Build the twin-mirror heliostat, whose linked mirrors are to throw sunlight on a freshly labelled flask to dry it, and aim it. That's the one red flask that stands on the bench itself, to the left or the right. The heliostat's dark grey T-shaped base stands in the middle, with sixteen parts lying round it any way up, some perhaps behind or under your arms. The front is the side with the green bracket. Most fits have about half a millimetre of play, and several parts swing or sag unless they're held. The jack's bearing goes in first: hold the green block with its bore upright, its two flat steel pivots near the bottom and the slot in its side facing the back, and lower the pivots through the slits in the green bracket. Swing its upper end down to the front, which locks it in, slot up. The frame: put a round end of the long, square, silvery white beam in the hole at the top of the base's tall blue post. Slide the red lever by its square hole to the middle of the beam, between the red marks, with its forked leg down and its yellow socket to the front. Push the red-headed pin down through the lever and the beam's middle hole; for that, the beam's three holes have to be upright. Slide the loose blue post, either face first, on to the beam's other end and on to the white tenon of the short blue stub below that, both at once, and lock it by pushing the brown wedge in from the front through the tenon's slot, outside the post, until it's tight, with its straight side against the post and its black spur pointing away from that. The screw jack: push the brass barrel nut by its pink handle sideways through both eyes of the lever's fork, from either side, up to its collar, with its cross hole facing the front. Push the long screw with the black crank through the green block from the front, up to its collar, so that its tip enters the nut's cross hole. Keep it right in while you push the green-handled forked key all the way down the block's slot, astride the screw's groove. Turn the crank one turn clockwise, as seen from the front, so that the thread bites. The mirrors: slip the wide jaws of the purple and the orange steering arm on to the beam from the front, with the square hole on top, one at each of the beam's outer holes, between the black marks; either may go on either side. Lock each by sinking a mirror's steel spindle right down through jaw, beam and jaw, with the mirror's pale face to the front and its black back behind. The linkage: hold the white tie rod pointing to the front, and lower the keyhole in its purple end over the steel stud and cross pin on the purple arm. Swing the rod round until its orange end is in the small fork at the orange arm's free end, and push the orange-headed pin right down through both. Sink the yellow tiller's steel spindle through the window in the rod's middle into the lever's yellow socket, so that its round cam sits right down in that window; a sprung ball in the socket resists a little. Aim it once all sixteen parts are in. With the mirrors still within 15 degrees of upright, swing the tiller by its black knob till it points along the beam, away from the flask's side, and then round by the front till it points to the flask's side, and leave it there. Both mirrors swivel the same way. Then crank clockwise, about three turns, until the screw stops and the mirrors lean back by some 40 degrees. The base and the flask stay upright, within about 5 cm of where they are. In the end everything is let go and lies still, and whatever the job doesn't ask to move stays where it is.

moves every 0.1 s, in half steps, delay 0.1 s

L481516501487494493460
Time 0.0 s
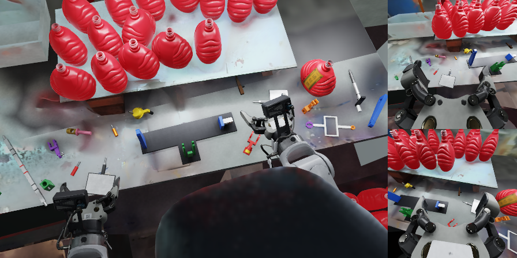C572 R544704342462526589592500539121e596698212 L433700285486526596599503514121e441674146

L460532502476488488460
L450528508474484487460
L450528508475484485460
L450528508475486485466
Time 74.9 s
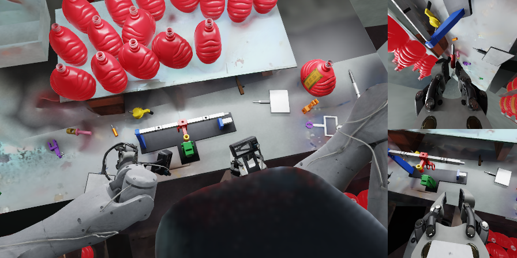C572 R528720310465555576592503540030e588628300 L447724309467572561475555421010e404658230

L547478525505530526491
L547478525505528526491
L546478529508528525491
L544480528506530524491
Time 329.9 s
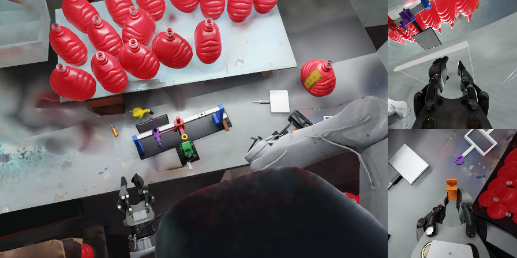C572 R581755330551571549569501427019e587641299 L456699286474486595411466470020e453683153

R486480484498500499512
R470464471
R472438482491498510500e514432504
R483420493483496518500e547402494
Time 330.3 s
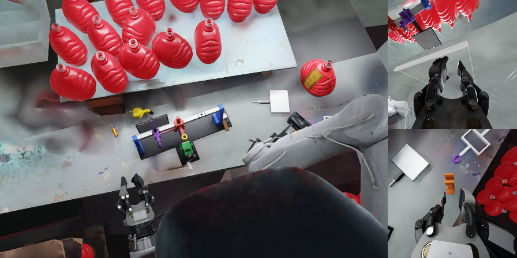C572 R578751326551572547568499427032e589637299 L456699286474486595411466470020e453683153

R505416514482498522500
R514428518478500527500
R519454522479500525500
R517476521482502520500
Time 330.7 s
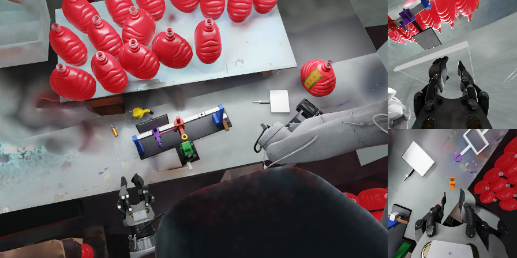C572 R578738326536587535571499430032e601621295 L456699286474486595411466470020e453683153

R517490515486502515500
R514496516488502513500
R513502514488500513500
R513506514488500513500
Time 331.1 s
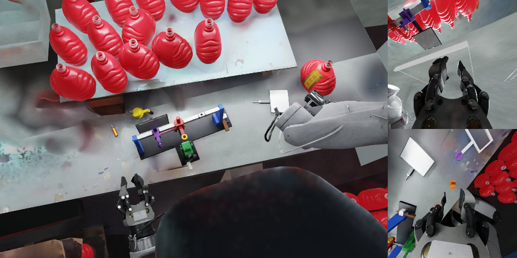C572 R580736329525594524571499430032e610617291 L456699286474486595411466470020e453683153

R514506510489502511500
R510502509494502507500
R507500506
hold
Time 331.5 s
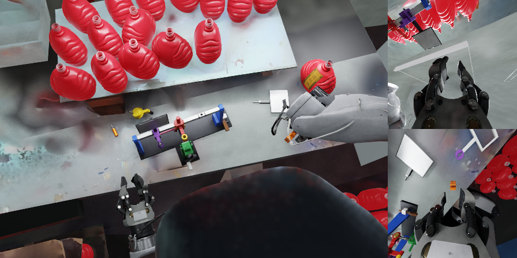C572 R581737330518597518571500430032e614617289 L456699286474486595411466470020e453683153

hold
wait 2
R505512505
R507522506
R505524503
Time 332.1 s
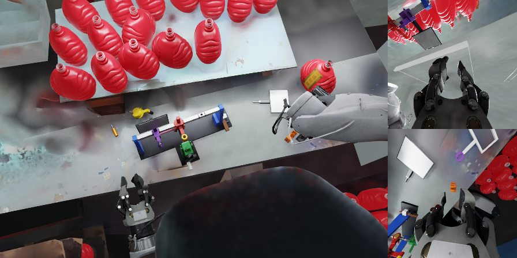C572 R582738331518597518571500430032e614618289 L456699286474486595411466470020e453683153

R502520501
R501518502500502500500
R499518502
R499516502e485502510
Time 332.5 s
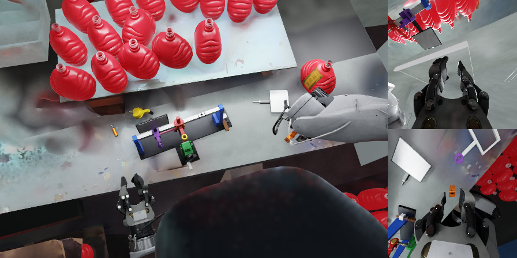C572 R583742332519597518570499429032e612620290 L456699286474486595411466470020e453683153

R498516501e485500509
R502514501
R500510500500500500468
R499506498500498500468
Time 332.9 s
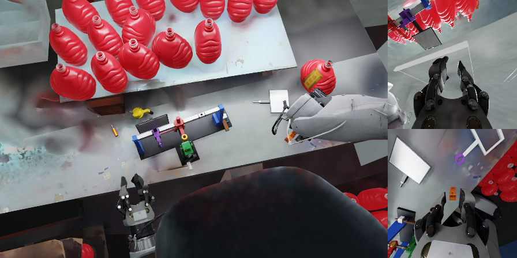C572 R584744332519597518570500429026e611621291 L456699286474486595411466470020e453683153

R498504499500498500480
R499502498500500500484
R499502498500500500484
R499502498500500500484
R499502498
R499502498
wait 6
R495476497504496499490
R492450498511494499490
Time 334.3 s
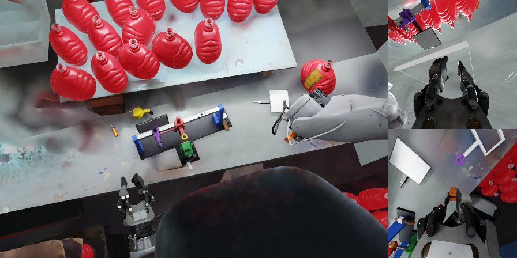C572 R583744332519596519571500429016e611620291 L456699286474486595411466470020e453683153

R485444502521488497490
R482454504530484496490
R478468496531482494490
R479472494531482494490
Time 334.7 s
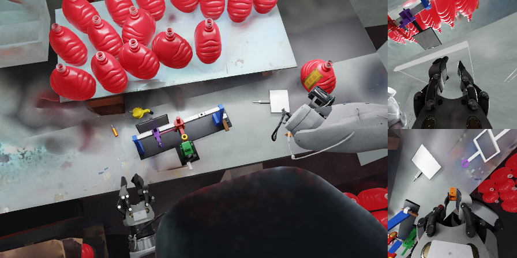C572 R581735333520591537577509437016e614616288 L456699286474486595411466470020e453683153

R479472494528480495490e510506494
R479472494528480495490e509510498
R479476494531482494490
R478480490529482493490
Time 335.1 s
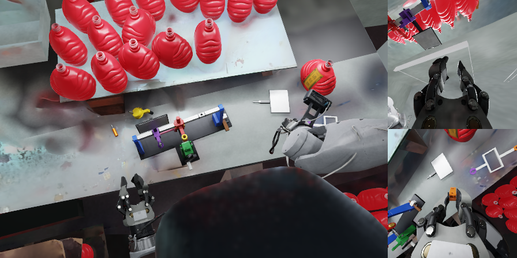C572 R577728333517579559586518452016e615617288 L456699286474486595411466470020e453683153

R474482489527482493490
R472480490529482493490
R466484489529480493490
R464488486527480493490
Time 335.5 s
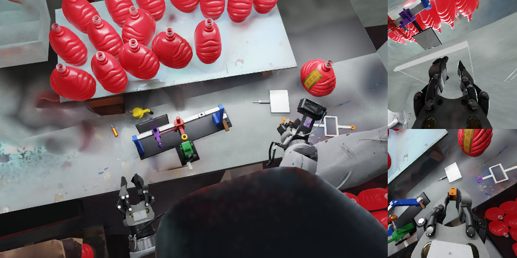C572 R571723333512562577592523468016e611621291 L456699286474486595411466470020e453683153

R458490485529480493490e472548520
R452492485529480493490e499574504
R442498483527482493490
R443502481528486495490
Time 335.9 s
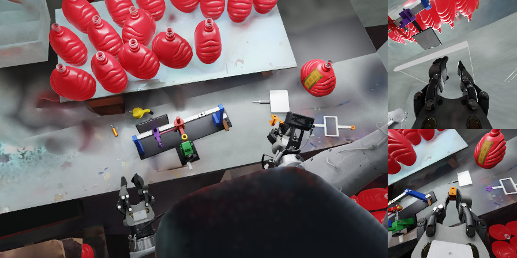C572 R560719331500543590597523489016e609634292 L456699286474486595411466470020e453683153

R461504482530492496490e578672386
R459508481531492492490e528642408
R470514482520496493490e503594441
R462522478516494496490
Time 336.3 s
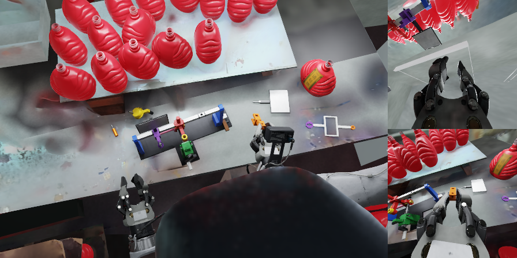C572 R548718328492524597598521503016e620662277 L456699286474486595411466470020e453683153

R440506484524486494490
R450508485518490496490
R448506486518490496490
R436502485524486494490
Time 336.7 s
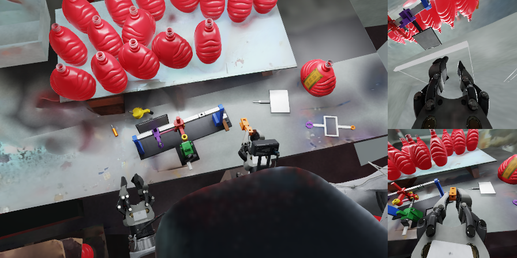C572 R538720325485511598598516513016e615673272 L456699286474486595411466470020e453683153

R447504488518490496490
R447504488518490496490
R439498488524486494490e464540478
R449502489520490495490e474536474
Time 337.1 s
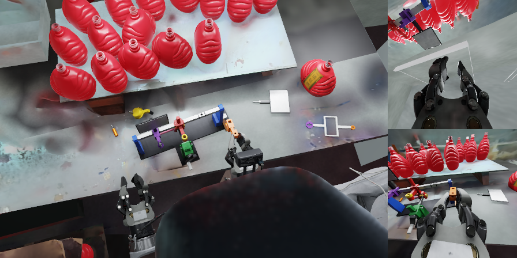C572 R526720322475496597596510525016e608680270 L456699286474486595411466470020e453683153

R461508490513494497490
R459502491515492498490
R460500494515492498490
R466498495513492497490e485520479
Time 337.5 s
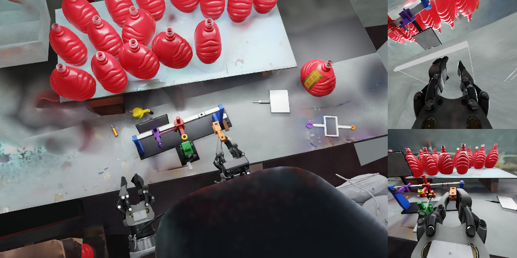C572 R518721320469486594595504532016e602685267 L456699286474486595411466470020e453683153

R476496498509494498490e495520474
R492506506502500499490
R491502512
R488498513504500499490
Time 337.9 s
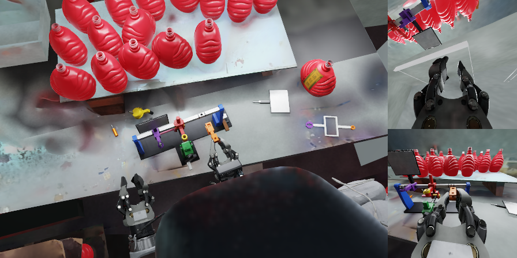C572 R513721319465482592593501536016e600688265 L456699286474486595411466470020e453683153

R488494515e493512486
R488496515504498501490e497512481
R494502513502500501490
R498500508
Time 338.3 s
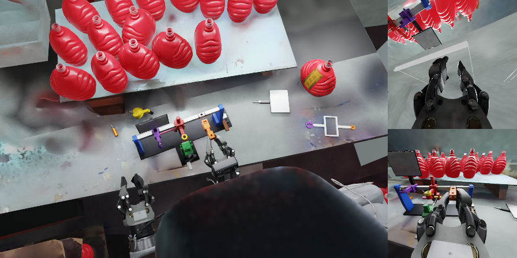C572 R510721321464480591593500537016e599690263 L456699286474486595411466470020e453683153

R499496504
R499496504
R499496504
R499496504
R501496504
hold
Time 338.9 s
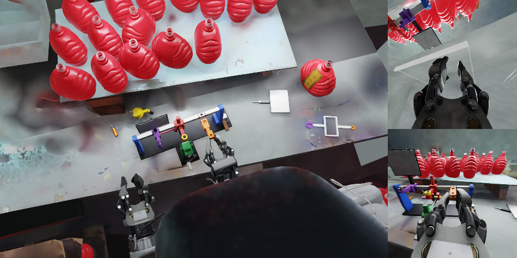C572 R510721322464479591593500537016e598690263 L456699286474486595411466470020e453683153

hold
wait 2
R498498506502502501490
R497498512
R496498507
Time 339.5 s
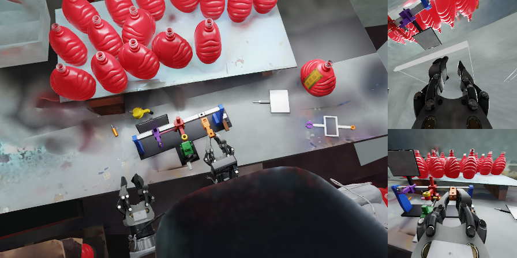C572 R510720323465479591593500536016e598690263 L456699286474486595411466470020e453683153

R496498509501500502490e497508487
R495500511e498510485
R500506506
R498506506
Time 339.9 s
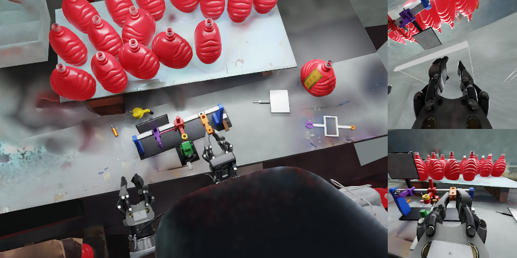C572 R509719325465477591593500536016e597691262 L456699286474486595411466470020e453683153

R495506511
R500500500
R500500500
hold
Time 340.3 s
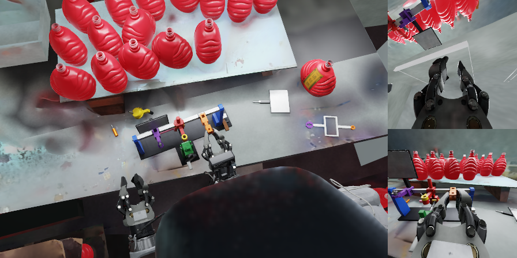C572 R509720326465478591593500536016e597691262 L456699286474486595411466470020e453683153

hold
hold
hold
hold
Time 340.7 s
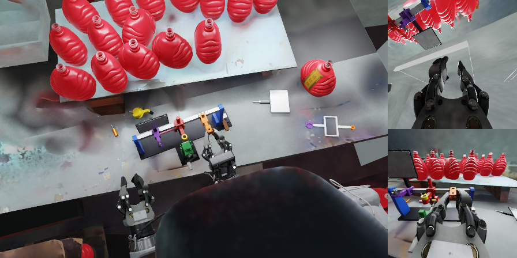C572 R509720326465477591593500536016e597691262 L456699286474486595411466470020e453683153

R499500498
R499498496498498499490
hold
hold
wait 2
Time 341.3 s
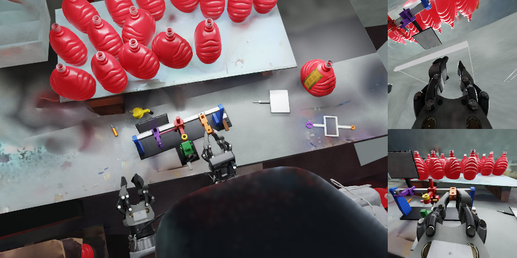C572 R508720325464478591593501537016e597691262 L456699286474486595411466470020e453683153

R498500506
R497500510
R496500514
R493500513
R494498507e496506493
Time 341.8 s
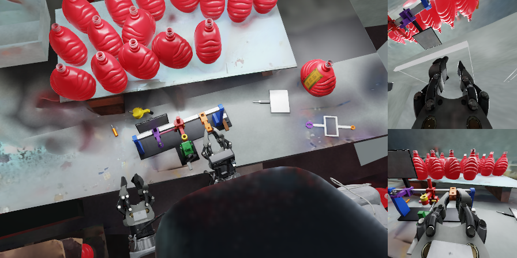C572 R508720327464478591593500537016e597691263 L456699286474486595411466470020e453683153

R497498503e498506491
hold
hold
hold
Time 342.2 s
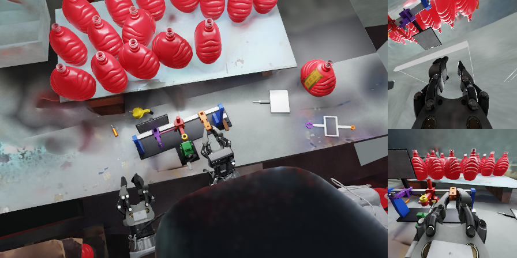C572 R508720328464479591593500537016e596691262 L456699286474486595411466470020e453683153

R499500498499502502514
R499500498499500502514
R500500500500500500512
hold
hold
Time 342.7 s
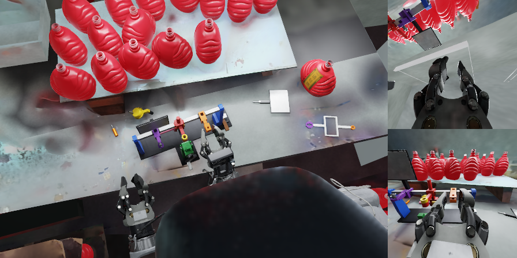C572 R507720328465478591593501537029e596691262 L456699286474486595411466470020e453683153

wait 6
R509506475
R519512453
R529524460490494489540
R536526481483488477540
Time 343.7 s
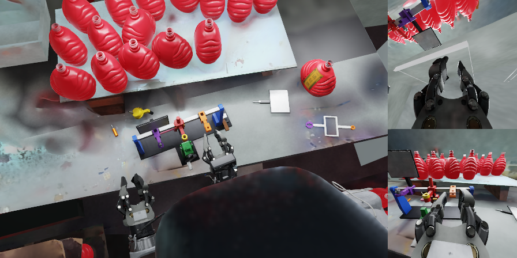C572 R510722323464480591593500537035e599691260 L456699286474486595411466470020e453683153

R537516508482486473540e568452524
R533510523482486473525e560446530
R536508530484488473513
R533506531485486471500
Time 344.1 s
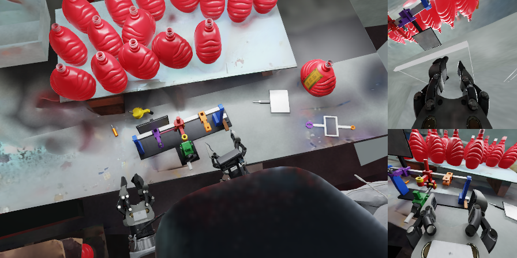C572 R516727324453501588588488547083e611682265 L456699286474486595411466470020e453683153

R531508531483486471500
R529504532484486473500
R529504532484486473500
R531506533485486471500e534444511
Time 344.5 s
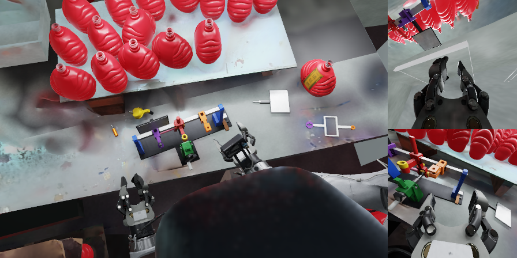C572 R522731329447524581579478558085e619669272 L456699286474486595411466470020e453683153

R531506533485486471500e530450506
R532504535482488473500
R530502535484488473500
R528504534484488473500
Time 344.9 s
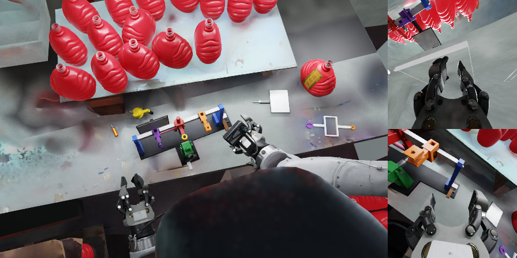C572 R528735334447546571567471569085e624658275 L456699286474486595411466470020e453683153

R529506532484486473500
R530504537484486473500
R532506537485488471500
R530506537484488473500
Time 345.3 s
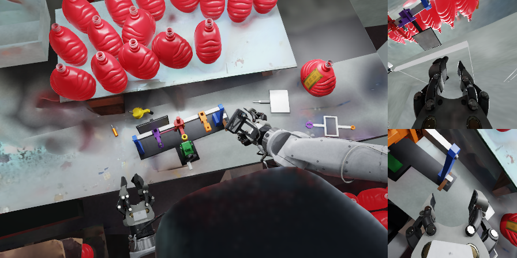C572 R535738339452566558553469579085e625651277 L456699286474486595411466470020e453683153

R526508534482486473500
R526508534482486473500
R524508535484486473500
R524510535484486473500e471498525
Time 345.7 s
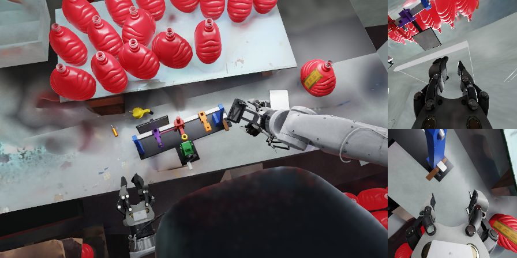C572 R541741345462582543538472588085e622647281 L456699286474486595411466470020e453683153

R524510533482486473500e464502528
R522508535482488473500
R520510532482488473500
R520508534484486473500
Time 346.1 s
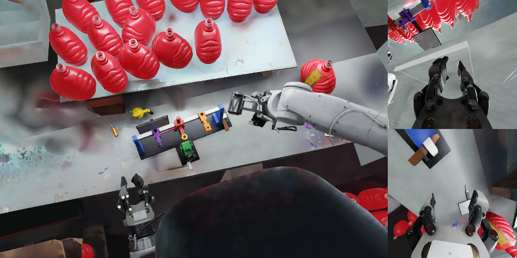C572 R548744350477594527524478595085e615647287 L456699286474486595411466470020e453683153

R523512531482486473500
R523512531482486473500
R519510530484488475500
R514508524487490478500
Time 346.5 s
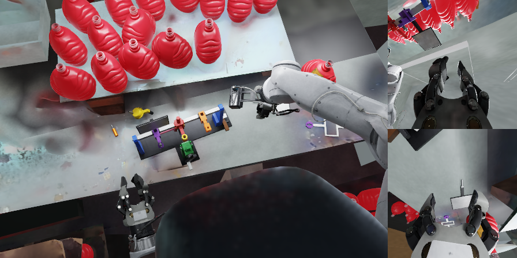C572 R555747355495599513510488599085e603647294 L456699286474486595411466470020e453683153

R509508521490490483500
R501504511494494490500
R502506507496496493500
R505508505492496492500
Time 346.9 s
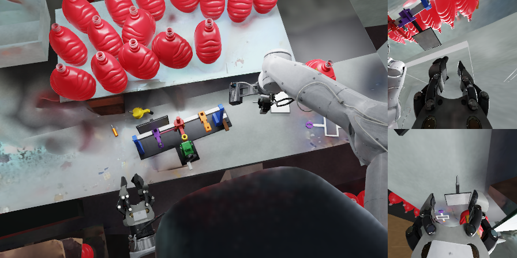C572 R557747359505600507504493600085e592648297 L456699286474486595411466470020e453683153

R506508508492496490500
R504508507492494490500
R505510505492494490500
R505508505494496490500
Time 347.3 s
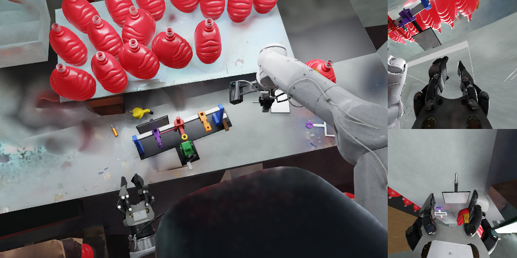C572 R559748361512599502501498600085e585650298 L456699286474486595411466470020e453683153

R500506500497498495500
R497504497
R499504498
R499504498
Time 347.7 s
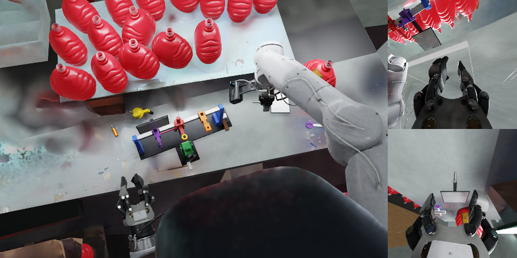C572 R560749362515599500500500600085e581651298 L456699286474486595411466470020e453683153

R497504497
R497502497
hold
hold
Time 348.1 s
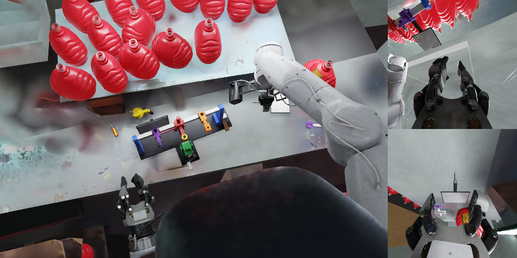C572 R560749361515599500500500600085e580651298 L456699286474486595411466470020e453683153

hold
R502514499
R505526497
R505528495
R502522499
R502518501500498500500
